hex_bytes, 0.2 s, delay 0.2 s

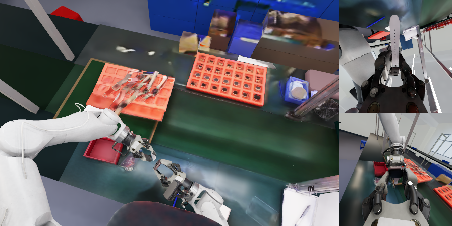R -44 765 134, -80 -14 58, 59 -32 74, 36. L -74 827 185, 76 45 -46, 61 -27 74, 16. Camera 1010, 0 90 43, 100 0 0

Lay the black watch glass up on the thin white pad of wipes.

7B47E170D8CA678798FFF8827A475881A8D778DFFF
